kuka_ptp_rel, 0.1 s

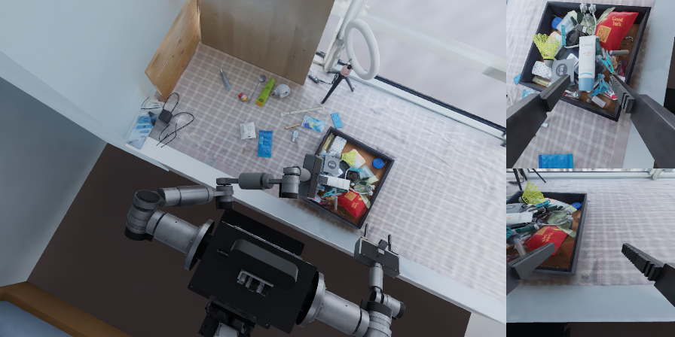R joints 64 -70 -68 -137 28 64 1, 316 -407 135, 78 -1 -62, -1 -100 0, 92. L joints -119 -121 150 -84 -8 92 10, 405 -115 166, 25 -45 -85, -96 -22 -17, 53. Camera 99 51 1408, 18 9 -98, 43 -90 0

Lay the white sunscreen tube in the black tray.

END
